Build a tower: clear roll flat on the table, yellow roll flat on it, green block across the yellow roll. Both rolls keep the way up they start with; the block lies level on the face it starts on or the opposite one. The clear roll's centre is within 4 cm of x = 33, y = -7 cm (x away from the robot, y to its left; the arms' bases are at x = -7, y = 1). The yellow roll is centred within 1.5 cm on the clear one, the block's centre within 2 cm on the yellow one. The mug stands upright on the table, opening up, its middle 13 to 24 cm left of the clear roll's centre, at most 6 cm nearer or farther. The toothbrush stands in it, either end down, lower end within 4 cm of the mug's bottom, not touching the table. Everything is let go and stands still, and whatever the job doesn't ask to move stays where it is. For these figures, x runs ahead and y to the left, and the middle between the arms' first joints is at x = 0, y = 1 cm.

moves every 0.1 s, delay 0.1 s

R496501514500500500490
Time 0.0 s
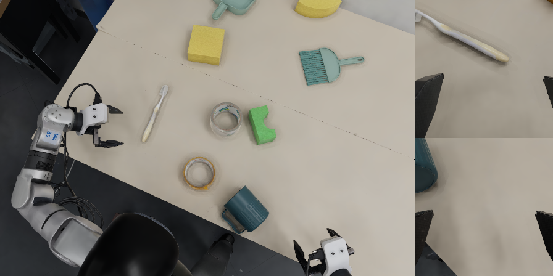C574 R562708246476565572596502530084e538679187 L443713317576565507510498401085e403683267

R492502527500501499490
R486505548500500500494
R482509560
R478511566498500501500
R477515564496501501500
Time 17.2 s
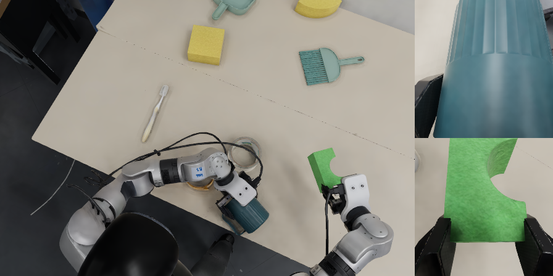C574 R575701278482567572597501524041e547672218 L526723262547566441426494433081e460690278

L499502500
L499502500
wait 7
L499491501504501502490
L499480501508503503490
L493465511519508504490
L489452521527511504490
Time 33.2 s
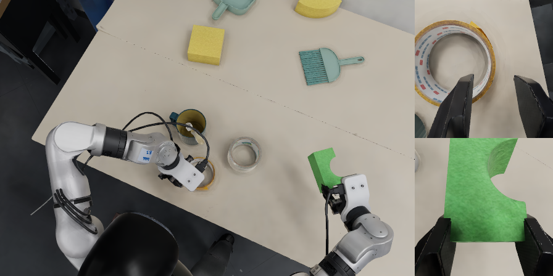C574 R575701278482567572597501524040e547672218 L487717280529592472434498425033e435651291

L503498499
L502499500
hold
hold
hold
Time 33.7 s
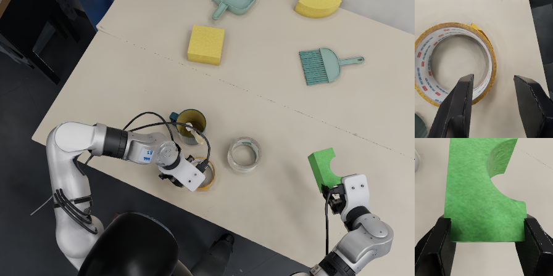C574 R575701278482567572597501524040e547672218 L488716280529592472434498425033e436652292

hold
L504511496
L507523492
L506527493
L503524497
L501515500501499500467
L499508500501499500467
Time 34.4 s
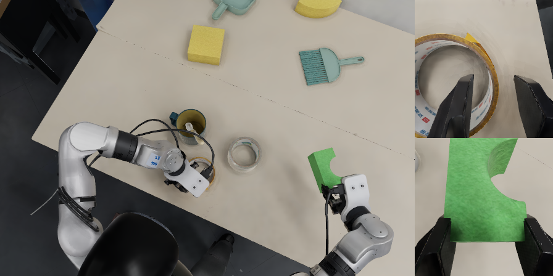C574 R575701278482567572597501524040e547672218 L491725277530591472434499425013e439656292

L498503501500499500482
L496503499499500501493
L497503499499500501493
L497503499500500501493
L497503500
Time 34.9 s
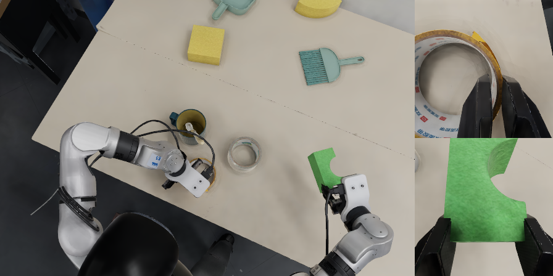C574 R575701278482567572597501524040e547672218 L491725277531591472434499425008e439656292

L497503500
L497503500
L497502500
L497502500
L497503501
L498502501
L498502500
L498502500
L498502500
L498502500
L498502500
L498502500
L498491501502501502493
L499480501504503503493
L509460499502506504493
L522445494499510503493
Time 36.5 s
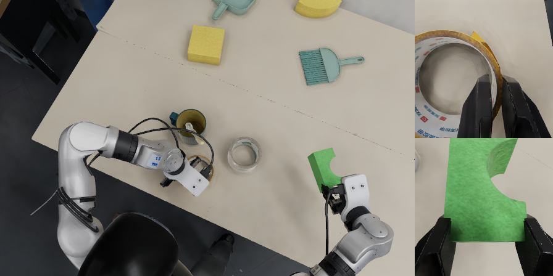C574 R575701278482567572597501524040e547672218 L491717278524594475430499428008e443652291

L534444499496508501493
L540450506494504500493
L549465518495498498493
L555475527497494495493
L554487532499492493493
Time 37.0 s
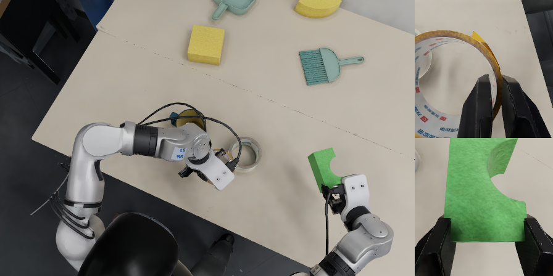C574 R575701278482567572597501524040e547672218 L507705281519593468428491431008e454648288

L550493534500492492493
L537495527501494493493
L527493522502496494493
L515492513502498495493
L509492507501499496493
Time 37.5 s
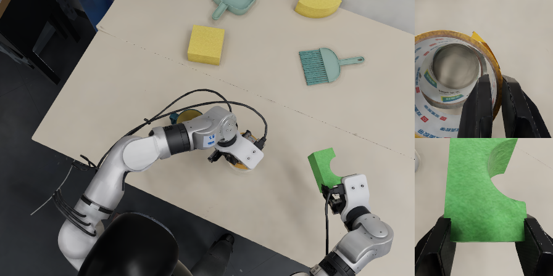C574 R575701278482567572597501524040e547672218 L521706290527591470434495425008e467654284

L504491503501500497493
L504492502
L504492500
L504492500
L504492500
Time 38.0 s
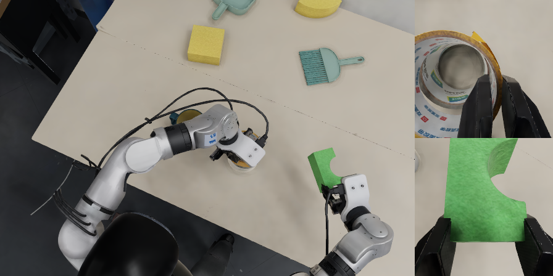C574 R575701278482567572597501524040e547672218 L521705291528591470434496425008e468655284

L502494501
L501497501
hold
hold
hold
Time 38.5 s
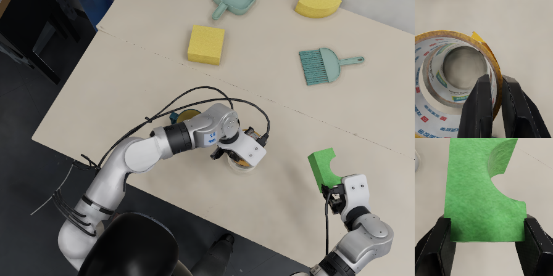C574 R575701278482567572597501524040e547672218 L522704291529591471433497425008e468655284

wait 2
L502507498
L504514497
L503518498
L501517499
L499511501500500501525
L498507500500500502525
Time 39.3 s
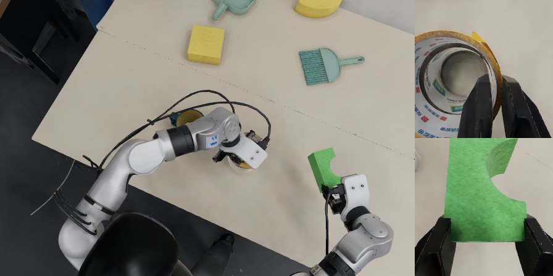C574 R575701278482567572597501524040e547672218 L523708290530591470433498425022e469657283

L498505500500500502518
L497505499
L498505500
L497505499
L498504500
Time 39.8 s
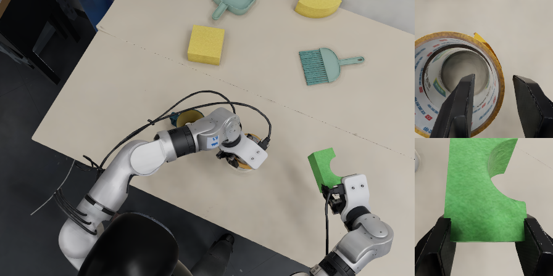C574 R575701278482567572597501524040e547672218 L523709290529591470433497426031e469657283

L499502499
hold
hold
hold
R489497504500496502490 L496489504
R478495509501493503490 L492478507499499500500
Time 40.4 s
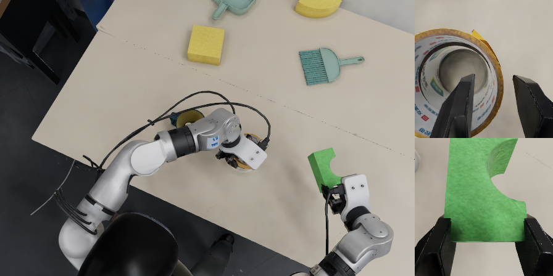C574 R574700278481567572597501524040e547672218 L522709291528591470434496425031e467656284

R459487516502487503490 L483468518500496498500
R446482521503482503490 L476466526500494497500
R438482523502479501490 L467469534500491496500
R436485524501478500490 L464474538500490496500
R435492523499478498490 L456481538500488496500
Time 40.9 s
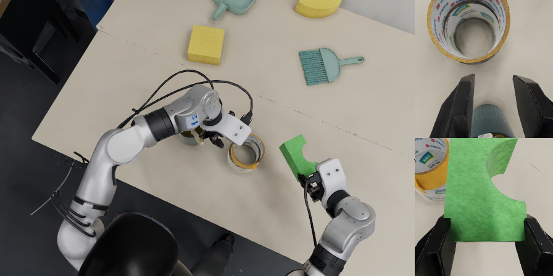C574 R550693289460564565586502551040e546673222 L508696307536590476446499416031e454650289

R436498521498479497490 L450487536500487497500
R449503515497485497490 L444495529499487499500
R463505511497490497490 L442501522498488499500
R482504506498496498490e499496507 L439508516498488500500
R493502503e501495502 L438510513498487500500
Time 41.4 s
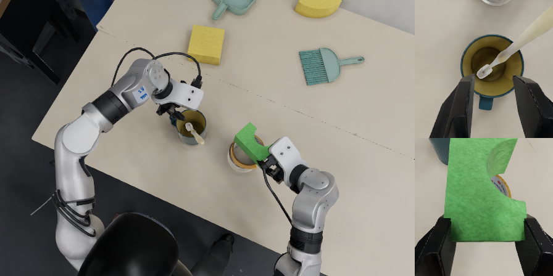C574 R532694294451568555575501567040e544673228 L483694321542589484467498406031e436648290

R498501500 L440512510498486501500
R497499501 L438512511499484501500
R499498501 L439512510501482502500e463508485
R499498501 L438511510502481502500
L453506508503484501500
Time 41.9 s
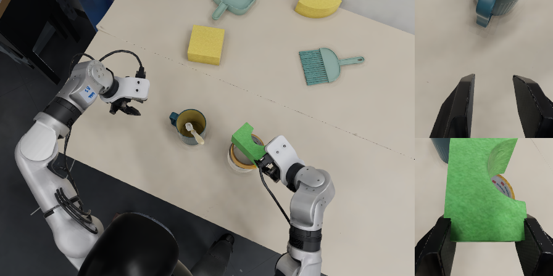C574 R532694294450568554574501567040e544672228 L452700326542591495496496400031e419650286

L466502508503488500500
L484502504502494500500
L494501502
hold
hold
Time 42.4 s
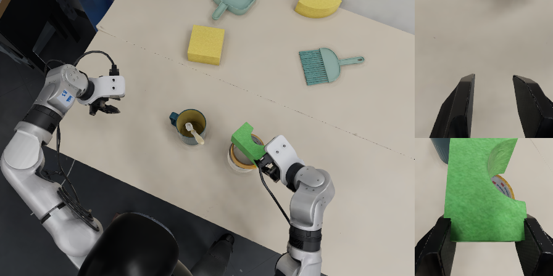C574 R531694294450568554574501567040e544673228 L443701328541591502506499400031e414651282

hold
hold
R499508501499500499490
R497516501499500498490
R498519500
R499518498
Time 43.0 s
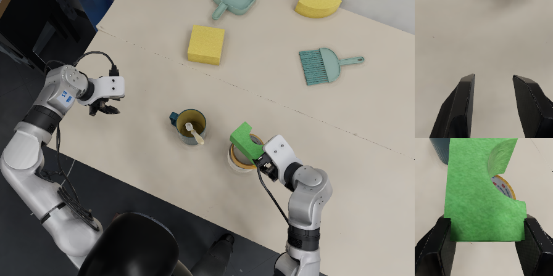C574 R530697295450568554574501567040e544674228 L443701328541591502506499400031e413651282

R501511499499500499516
R501507499499500499516
R501505499499500499513
R501504499
R501504499
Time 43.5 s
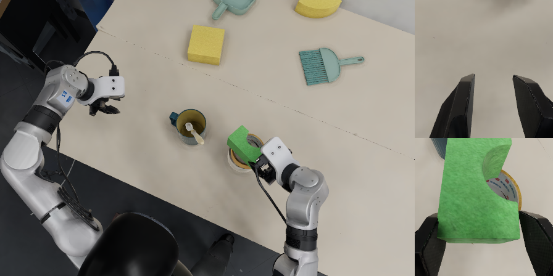C574 R530698295451568554574501567055e544675228 L443701328542591502506499400031e413651282

R501504499
R501503499
R501503499
R500502499
hold
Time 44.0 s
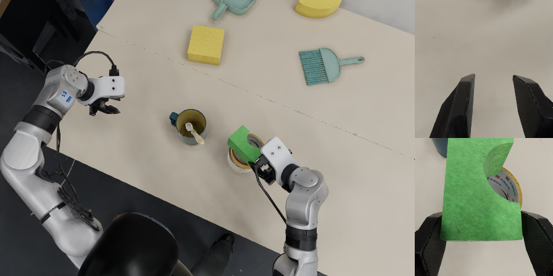C574 R530699294451569554574501567055e544675228 L443701328542591502506499400031e413651282

hold
hold
hold
hold
hold
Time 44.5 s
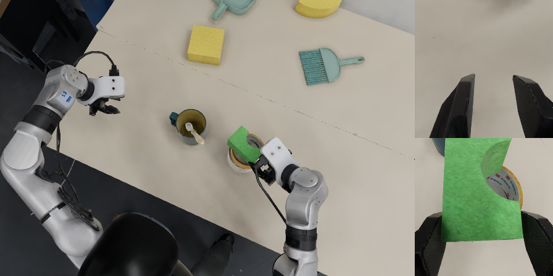C574 R530700294451569554574501567055e544674227 L443701328542591502506499400031e413651282

hold
R502490499500500500513
R503480497500500500513
R503469496500500500507
R502464495
R496471495
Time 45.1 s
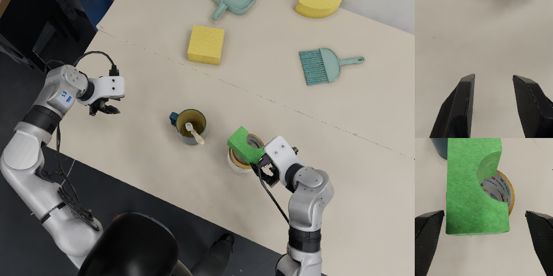C574 R532690293453570554575499566067e545671228 L443701328542591502506499400031e413651282

R491481495
R491490496
R495493499
R499495500
R500496501
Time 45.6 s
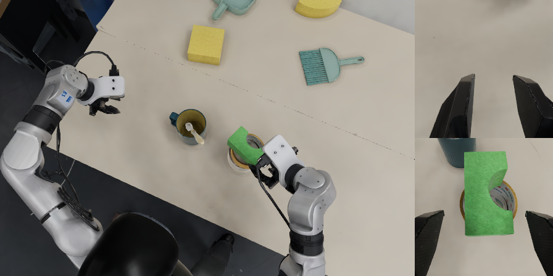C574 R530687292452570553575501567067e545668228 L443701328542591502506499400031e413651282

R500496501
R500496501
R500497501
hold
hold
